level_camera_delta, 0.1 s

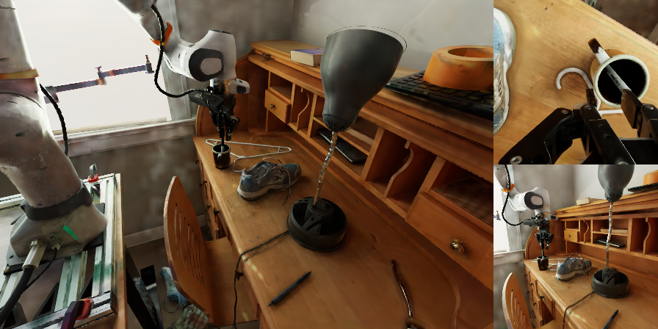R -81 410 781, 0 100 0, -75 0 67, 28. Camera 563, 0 57 82, 100 0 0

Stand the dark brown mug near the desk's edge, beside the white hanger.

R502532502500500500501
